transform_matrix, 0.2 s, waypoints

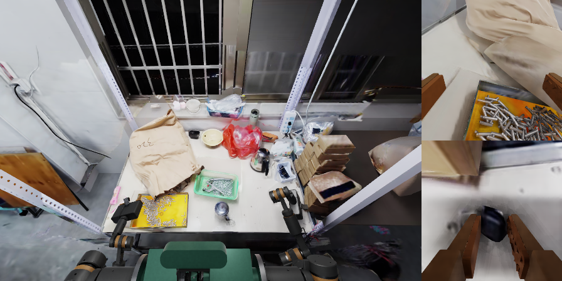R 369 -560 16, -6 -50 -86, -99 14 -1, 18. L 428 431 100, 93 1 -38, 12 -96 27, 72. Camera -41 -54 1179, 64 2 -76, 0 -100 -3
right matrix: -0.120 -0.991 -0.063 0.369 -0.856 0.135 -0.499 -0.560 0.503 -0.005 -0.864 0.016; gripper: 0.018
left matrix: 0.357 0.123 0.926 0.428 0.293 -0.956 0.014 0.431 0.887 0.266 -0.377 0.100; gripper: 0.072

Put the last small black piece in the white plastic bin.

right matrix: -0.119 -0.991 -0.065 0.369 -0.856 0.136 -0.498 -0.553 0.503 -0.003 -0.864 0.023; gripper: 0.000
left matrix: 0.355 0.122 0.927 0.429 0.293 -0.956 0.013 0.430 0.888 0.267 -0.375 0.102
